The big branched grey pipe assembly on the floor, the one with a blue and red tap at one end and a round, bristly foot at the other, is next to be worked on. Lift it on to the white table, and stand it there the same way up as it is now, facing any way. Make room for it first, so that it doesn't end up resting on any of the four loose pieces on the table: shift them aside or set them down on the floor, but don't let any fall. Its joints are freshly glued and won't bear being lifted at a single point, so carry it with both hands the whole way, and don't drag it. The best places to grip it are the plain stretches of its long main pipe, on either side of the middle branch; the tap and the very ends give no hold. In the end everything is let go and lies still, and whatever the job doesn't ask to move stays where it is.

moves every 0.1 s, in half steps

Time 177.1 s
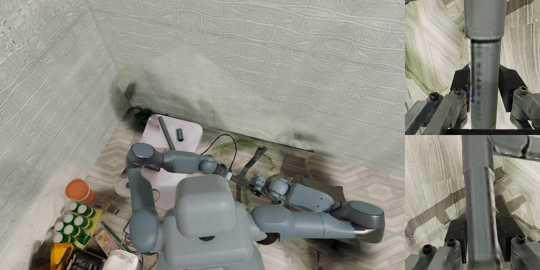C559 R562839359474592530551487585027e638716288 L527848382539591517455535418026e421735361

L491500505
L491500505
L491500505
L491500505
L491498505
L491498505
L491500505
L491500505
R504480510 L499480513
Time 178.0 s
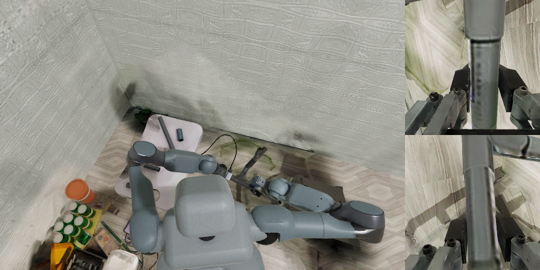C559 R562839359474592529551488585027e637715287 L528847382539591516454534418026e423732362

R513460520501496503490 L506460522500494500490
R521438540 L515436543502492501490
R524426553 L517426554503492499490
R518418563504496500490 L512420563503490499490
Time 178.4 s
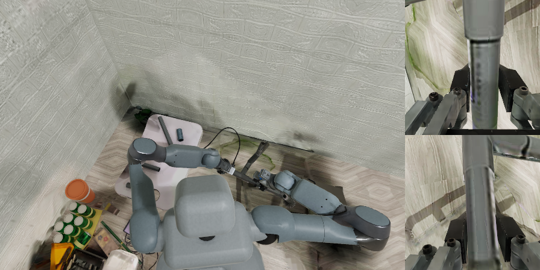C559 R566828365472592528549489586027e637713282 L531836387538591516455534417026e425725363

R515418566504494500490 L505418562503488499490
R501422567504488500490e502502518 L489422556503482499490
R491426567504484500490e504508534 L475426548503476499490
R472440560503478499490 L452440535503472499490
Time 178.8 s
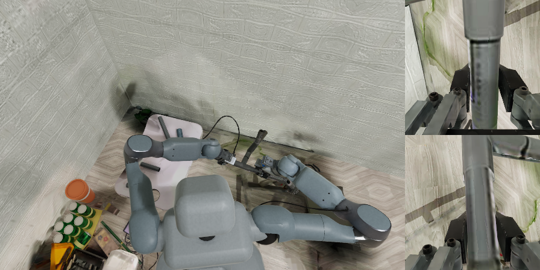C559 R566813376471592526541487590027e637715285 L529822395537591520463534414026e422718362

R460452553502476501490 L441452524503470499490
R448466544501476503490 L433466512501470498490
R446474539501476503490 L429472506503470499490e461438478
R440484532500474500490 L424482496502468501490e466430476
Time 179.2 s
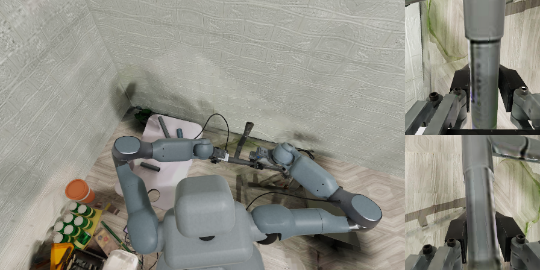C559 R557807384467592521524486596027e637722297 L517816396533590527480535408026e412713358

R435490528500474500490 L421488494501470503490
R432496525499476502490 L420494490502470501490
R431496522501474503490 L418496489502470501490e483420472
R427496523501474503490 L415496488503470503490e483424472
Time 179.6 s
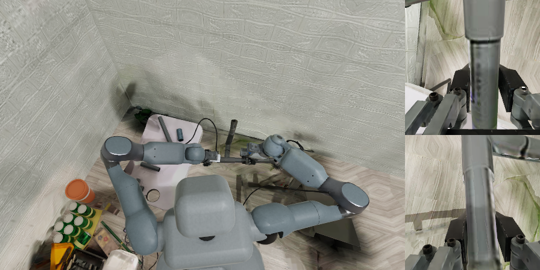C559 R545807388464592515506486599027e635730312 L504815393528590532497535406026e406705354

R425496522501474503490 L415496488503468503490
R423498521499474504490 L413498485501466503490
R421498520499472504490 L414498483499466502490e478450470
R418496523501472503490e458536578 L413496487500468504490e482446469
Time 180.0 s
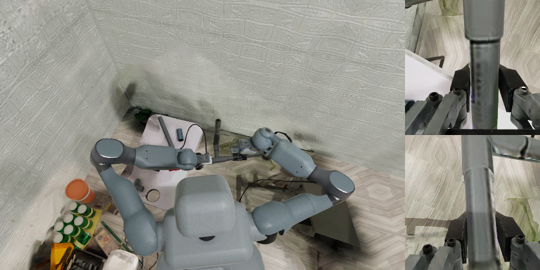C559 R532807392462592508488487598027e629736326 L491815389522590537513535407026e399700348

R420494522501474503490e455532575 L414494490503468503490
R418494521500476504490 L414496490503466503490
R419496520499474504490 L413496485501464503490e492446471
R419498520499474502490 L415498486500466504490e504432474
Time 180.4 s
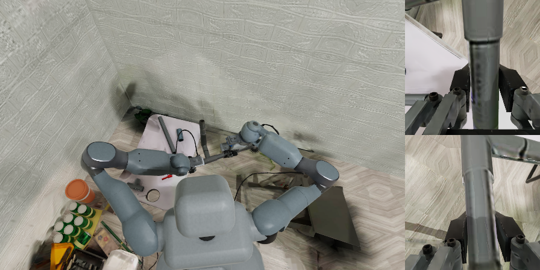C559 R519807395461592501470487594027e620740340 L480816385516590540529534411027e394697343

R418496521501476503490 L411494491502466505490
R417494519501476503490 L413494491502466505490
R417494519499476502490e439486566 L412494489501464503490e503442471
R417496519499476504490e436480563 L414494490500464504490e515430474
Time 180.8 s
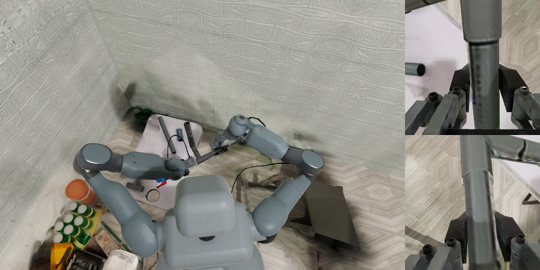C559 R505807399462592494454487588027e608741353 L469816381510591541544533416027e392692339

R417494519500478504490 L408490494503464508490
R417496519501478503490 L410492494503464508490
R416494516499478502490 L409492490502464505490e510446474
R414494516499478504490 L409492492502464505490e518438475
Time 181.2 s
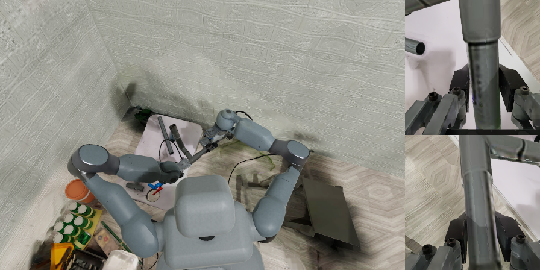C559 R492807402463592487440487579027e595739363 L460816379504591542556533424027e391687335

R412494515499478504490e421472548 L403490494502464507490
R414494516500478504490e420464546 L403490494501462509490
R414492517501480503490 L403488496503460510490e501464475
R415494514499480504490 L405488497503462510490e505462476
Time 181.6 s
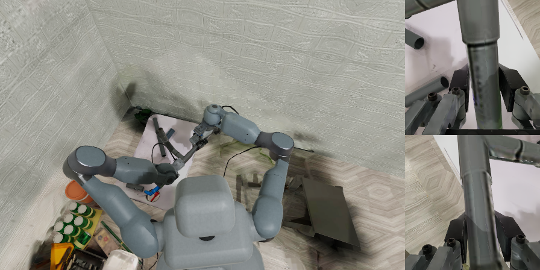C559 R478807405466592481428487568028e580734371 L451816376498591542567532433028e390683332

R416494512499480504490 L402488493503462510490
R425498511499484504490e422474523 L407492496503464510490
R432502508499488504490e431470518 L412496495503466510490
R457500506499494502490 L426494501503474510490
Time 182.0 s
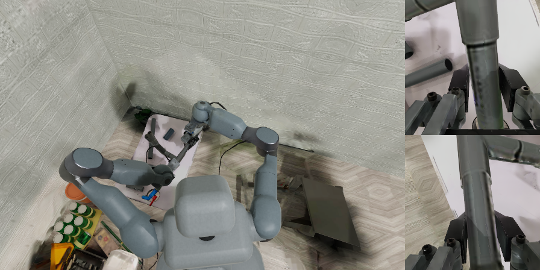C559 R467808407469592477420487558028e565731375 L445817375493591541574532441028e388683330

R464506503500496504490 L432500499501476509490
R465512501499496504490 L432506499501476509490
R466512499e470484505 L430506498500476511490e511484500
R473514498e477480504 L434506498502478512490e514484503
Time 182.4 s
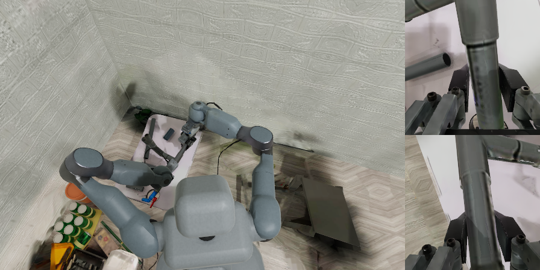C559 R464811407470592476418488556028e560730376 L443820374492591541577531444028e388685331

R480510503500500504490 L437504503502480512490
R478510500 L435504502502482512490
R480506496 L435500500499482513490
R481508494e487490501 L437502497499480513490
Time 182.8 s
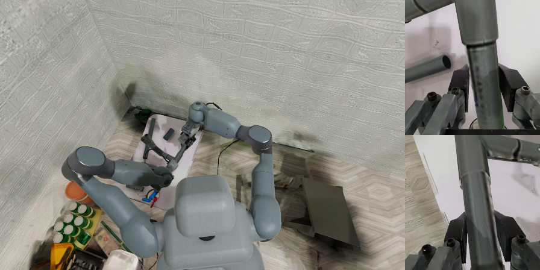C559 R464813408469592476418487555028e559729376 L443822375492591542577532445028e389686332

R481512494e484488502 L437506497499480513490
R483512493 L437506497500482511490
R481510493 L437504497500482511490
R481504494 L437500497499480513490
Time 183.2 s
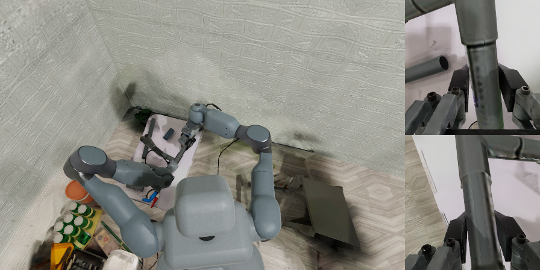C559 R464815409469592476418487555028e558728376 L443824375492590542577532445028e389688334

R481502493 L435496496499480513490
R481498493 L437494497499482513490
R481498493 L438492495499482513490
R481498493 L436492494499482513490
R481498493 L435492496499482513490
R481498493 L437492497499482513490
R481498493 L438492495499482513490
R481496493500500506490 L435492496501482513490
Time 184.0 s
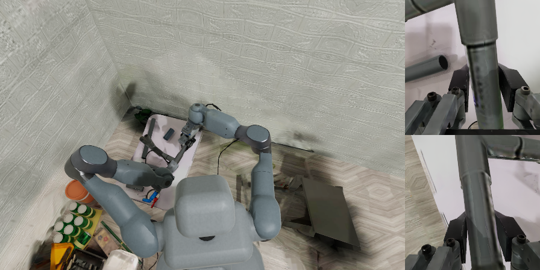C559 R463816409469592476418487555028e559728376 L443825375492590542577533446028e390688335

R481496493503498510490 L435490496504480517490
R481494493506498513490 L435486496506480522490
R483492493506498513490 L437484497506480522490
R484490496507498514490 L435482500508480523490
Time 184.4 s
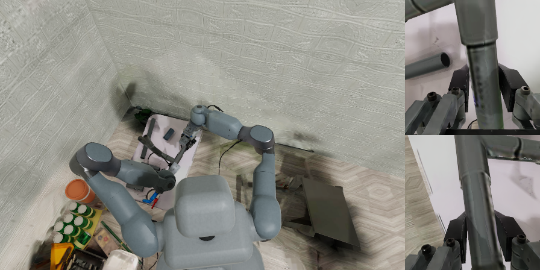C559 R463816408464591480418480553028e563728376 L443825375486588545577538449028e393689338

R484490498507498516490 L434480499509480525490
R484490496507498516490 L434480499509480525490
R484490496507498516490 L434480499509482525490
R483490495506498513490 L432478499508482524490
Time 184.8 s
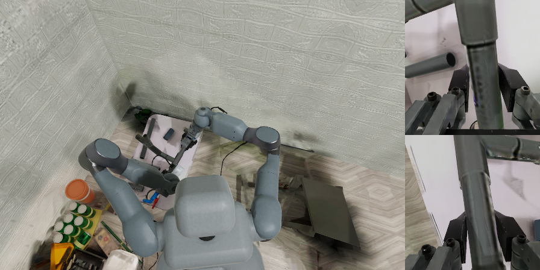C559 R463815409458589484418470550029e568728375 L443824375479584549575546453028e398691344

R483490493504498510490 L430478498506482522490
R483490495502500507490 L430478498505482519490
R484492496500500506490 L429480500503484519490
R484492496 L429480500503484519490
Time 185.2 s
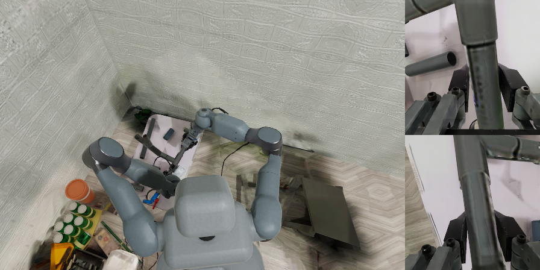C559 R463815408456589485418468548028e570729374 L443824375478583551575548454028e400692346

R484492498 L428478502502484518490
R482492497 L426478501502484518490
R482492497 L426478501502484516490
R482492497 L426478501504484517490
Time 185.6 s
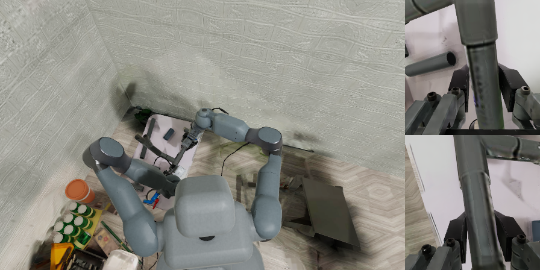C559 R463815408456589485418468548028e570729374 L443824375478583551575548454028e400692346

R482492497 L426478501504484517490
R482492497 L426480503502484518490
R482492497 L426480503502482518490
R482492497 L426480503502482518490
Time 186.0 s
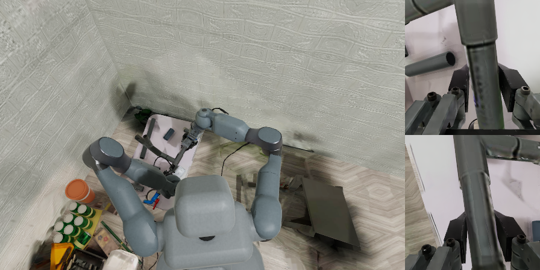C559 R463815408456589485418468548028e570729374 L444824374478583550575548454028e400692346

R482490497 L426478503503484519490
R482490497 L426478503503484519490
R482490497 L426478503504484517490
R482490497 L426478503504484517490
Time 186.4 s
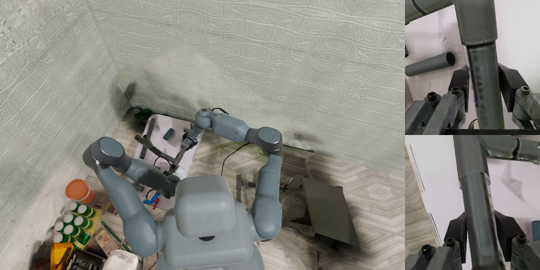C559 R463815408456589485418468548028e570729374 L444824375478583551575548454028e400692346

R482490497 L424480502503484519490
R482490497 L424480502502482518490
R482490497 L426478503502482518490
R484494496500502506490 L419480503503482519490
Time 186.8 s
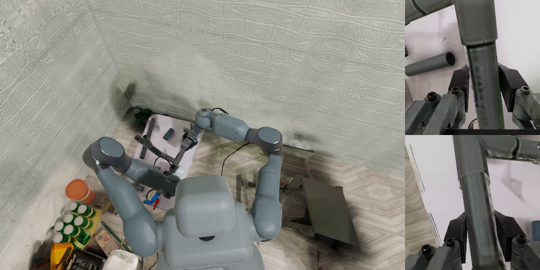C559 R463815408456589485418468548028e571729374 L444824374478583550575548454028e400693346

R487496495502502507490 L415480503507482520490
R490502492503502508490 L407482502508482523490
R494508489502500507490 L403484500508480523490
R496514488502500507490 L399488499508478524490
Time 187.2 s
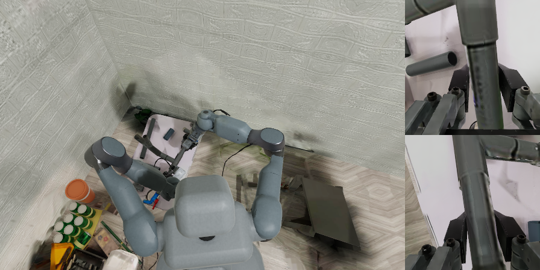C559 R462816408452587487420463547028e573730374 L443825375476581553575550457028e401694347

R500518489 L395488499509478525490e532482513
R504522491501500503490 L397490500508480524490e536480512
R505520493501500503490 L394486501507480526490
R504516495 L398482503505480526490
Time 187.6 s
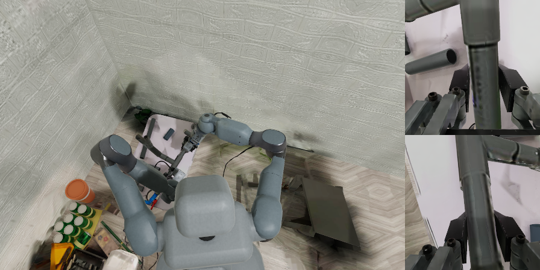C559 R462819407451586488421461546027e575731373 L441828374475579555574552458027e405696351

R503516497 L400480503506480524490
R503516499 L398482503506478524490e525474503
R503516499 L400482503506478524490e528474505
R503516499 L400480503504480523490
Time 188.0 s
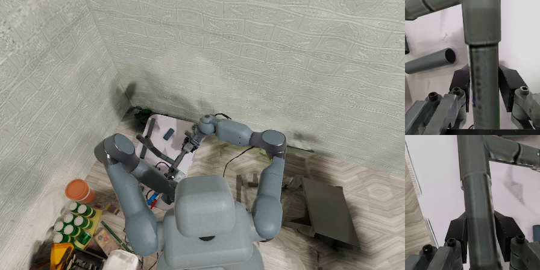C559 R462820406450586488421460546027e575732373 L441829374474579556574553459027e408697352

R502516501 L399480505504480523490
R502514501 L400480503504480523490
R501512498 L400480501502480522490
R501512496 L401480500502480522490
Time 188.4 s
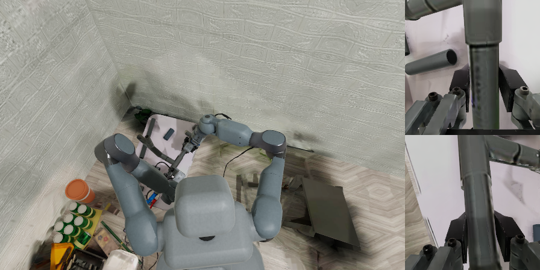C559 R462821407450586489421460546027e576733372 L441829375474578557574554460027e409697353

R501512496 L401480500502480522490
R501512496 L403480500502480522490
R501512496 L403480500502480522490
R501510496 L403480500502480522490
R501510496 L403480500502480522490
R501510496 L403480500502480522490
R504510495501502503490 L404472498505480526490
R507512494502502505490 L406466499508480529490
R507512492503502508490 L406466497508480533490
R509512493503500508490 L408466500508480533490
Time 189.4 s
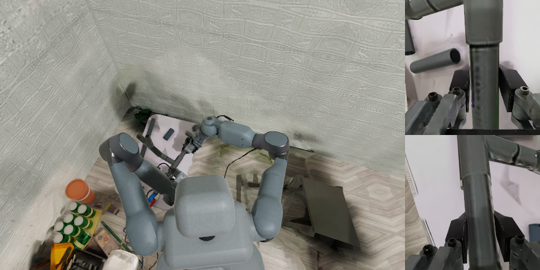C559 R462821406445583491423455545027e579733371 L441828375470575559572558462027e412699355

R512514492504500506490 L409466501509482532490
R511514494502500505490 L409466501509482532490e544484513
R509514493 L408466500508482529540e536478506
R509514495 L407466502505482526540
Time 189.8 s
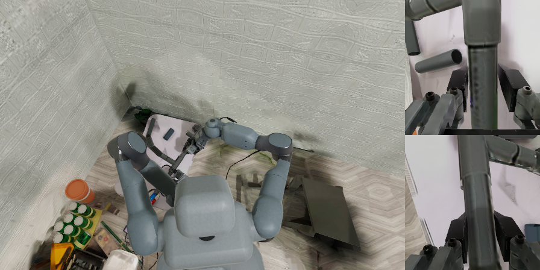C559 R463821406442581493425450544026e582734370 L442829374467573560569562463040e417699357

R506514496 L409440492504482523540
R508514497 L410410484504480523522
R508514497 L394406490499474514508
R508514497 L377418501494468504500
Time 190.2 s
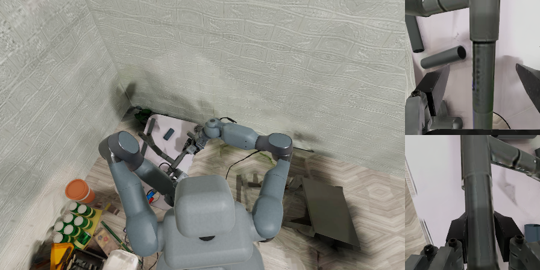C559 R463821406442581493425450544026e582735370 L441820373470577557573557461072e411690351

R508514497 L358440517492464499500e416392391
R508514497 L352462521490464498500e422414392
R508514497 L349470528489462496500
R508514497 L354474532488460491500
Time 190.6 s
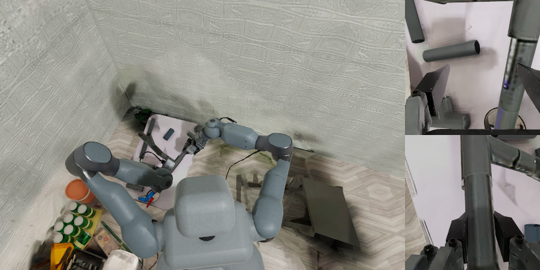C559 R463821406442581493425450544026e582735370 L431817378479586546583541462072e394679332

R508514497 L360474537487460489500
R508514497 L366478539485462488500
R508514497 L370478545486462486493
R508514497 L375478545487460484493
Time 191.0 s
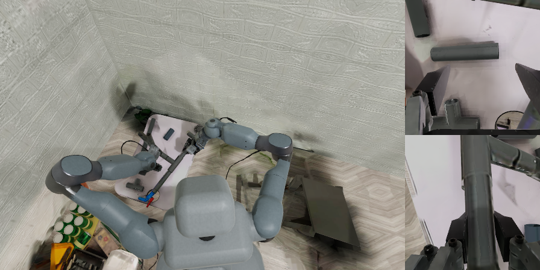C559 R463821406442581493425450544026e582735370 L420815386491594533592521467069e384678319

R508514497 L379478551489462485493
R508514497 L382478552487464484500e509480493
R508514497 L385478556489464485495e525474512
R508514497 L381476561490466487500
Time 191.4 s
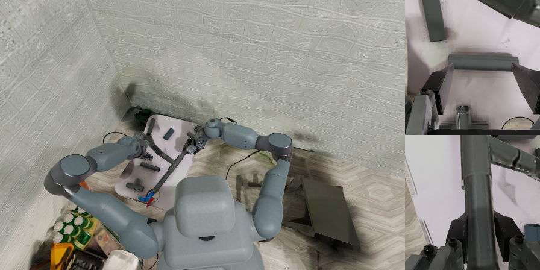C559 R463821406442581493425450544026e582735370 L410813396505598522597501475062e383678319

R508514497 L402480541495470496500
R508514497 L404478546496472499500e532480523
R508514497 L413476552495474491500e541482538
R508514497 L406474547500474500500
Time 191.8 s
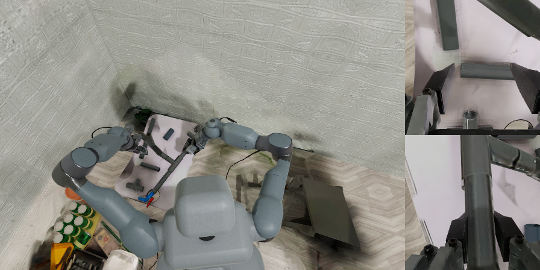C559 R463821406442581493425450544026e582735370 L403813404513598516598490481061e388680326

R508514497 L407474545501474503500
R508514497 L420472544500476500500e535490531
R508514497 L421470546503478503500e544478530
R508514497 L420468544505482509500
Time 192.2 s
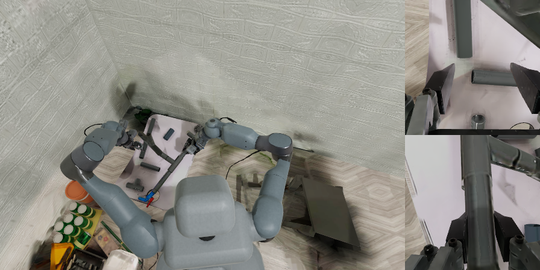C559 R463821406442581493425450544026e582735370 L398812409516598513598486485061e392681332

R508514497 L422470540508482507500
R508514497 L427470538508482507500
R508514497 L437474535508482507500e530482516
R508514497 L439478534507482509500e536482518
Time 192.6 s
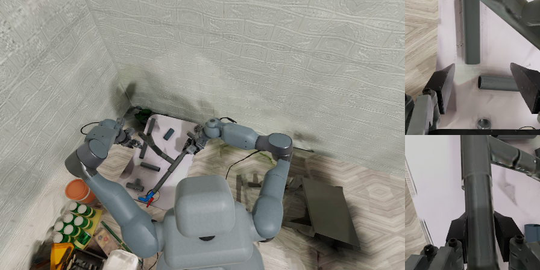C559 R463821406442581493425450544026e582735370 L395813412517598513598485485061e394683335

R508514497 L435480533506484511500
R508514497 L437474529509482510500
R508514497 L442474527509482510500
R508514497 L447476526510482508500
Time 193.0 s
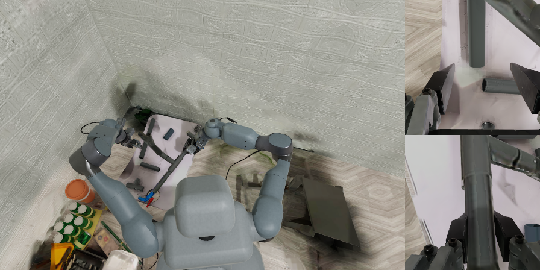C559 R463821406442581493425450544026e582735370 L394815413517598513598485486061e396684338

R508514497 L448480527510484508500
R508514497 L448480529509484510500e517484505
R508514497 L448472529509484510500e518480503
R508514497 L445466525509484510500
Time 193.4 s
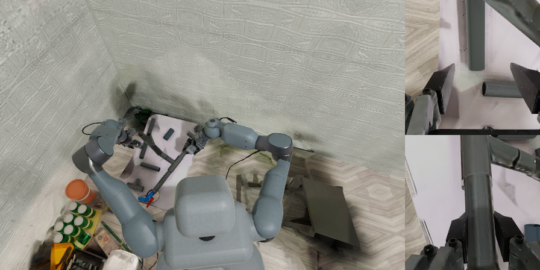C559 R463821406442581493425450544026e582735370 L394818414517598513598485485061e397685340

R508514497 L443464525510482508500
R508514497 L443464525510482508500
R508514497 L443464525509482510500
R508514497 L443464525509482510500
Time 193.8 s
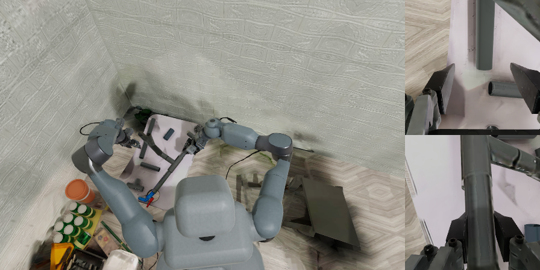C559 R463821406442581493425450544026e582735370 L390816415514598515599488489061e397684339

R508514497 L467474519507488505500
R508514497 L483484510504494501500
R508514497 L489492506
R508514497 L494494504
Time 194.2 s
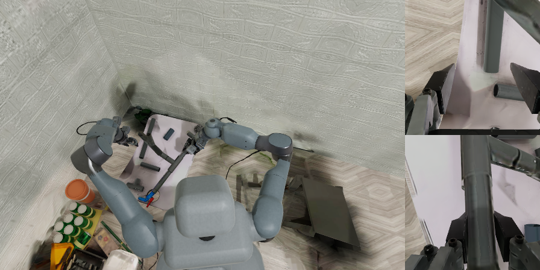C559 R463821406442581493425450544026e582735370 L388813417512598517599489492061e397683338

R508514497 L497498503
R508514497
R508514497
R508514497
R508514497 L511522494498502499500
R508514497 L522544489496504499500
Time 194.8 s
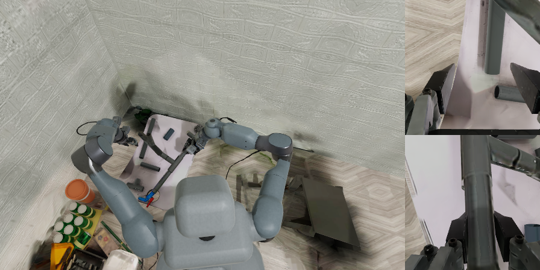C559 R463821406442581493425450544026e582735370 L388815417512598517599489491061e398684339

R508514497 L533562483493506495500
R508514497 L537566482493508495500
R508514497 L530568490495508496500
R508514497 L525570497495506496500
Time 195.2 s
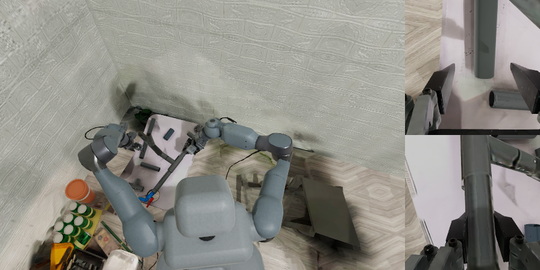C559 R463821406442581493425450544026e582735370 L394828414516598513598486487061e399691344

R508514497 L516564502
R508514497 L513558505
R508514497 L509532506500500500460
R508514497 L505510504500500500460
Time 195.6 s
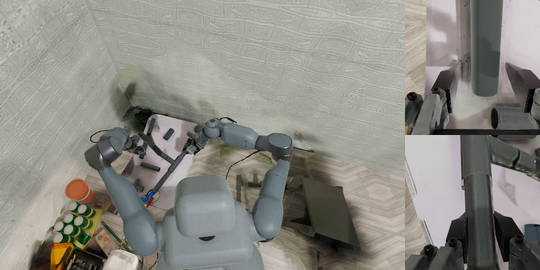C559 R463821406442581493425450544026e582735370 L396838414516598511598485487041e399698348

R508514497 L502498505502500501460
R508514497 L501498503502500501470
R508514497 L504498501500500500472
R508514497 L504498501501500498472
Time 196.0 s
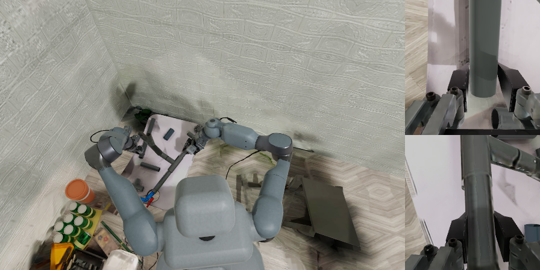C559 R463821406442581493425450544026e582735370 L396837414516598512598486487030e399698348

R508514497 L501500503501500498472
R508514497 L480498492500504500490
R508514497 L457494483500508500490
R508514497 L452496464500510500490
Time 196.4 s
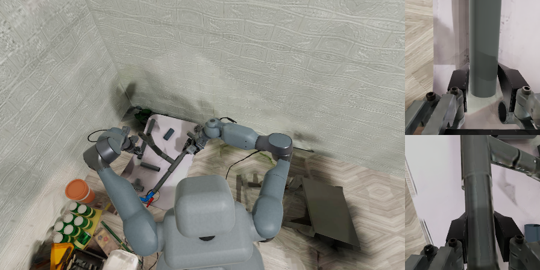C559 R463821406442581493425450544026e582735370 L392837412517598511597485482030e398698346

R508514497 L455496450502512501490
R508514497 L469498436500514500490
R508514497 L472502429498514499490
R508514497 L476500430498514499490e456486454
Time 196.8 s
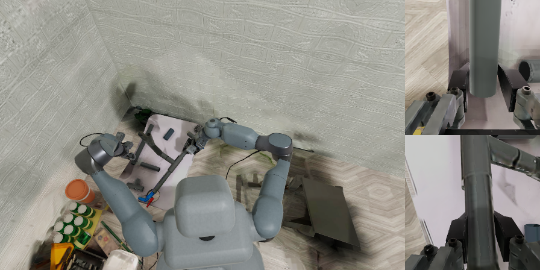C559 R463821406442581493425450544026e582735370 L385836401517598510595486471030e393694341

R508514497 L474500430498514499490e448490447
R508514497 L480500436501514498490
R508514497 L484498438501514498490
R508514497 L477500433499510497490e453494440
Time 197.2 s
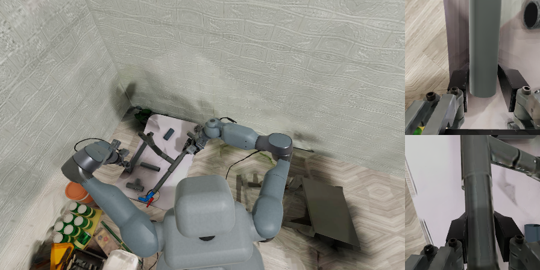C559 R463821406442581493425450544026e582735370 L379836388518598508591487462030e385692332

R508514497 L474502430e444500429
R508514497 L480500436
R508514497 L483498440
R508514497 L478500442e459504430
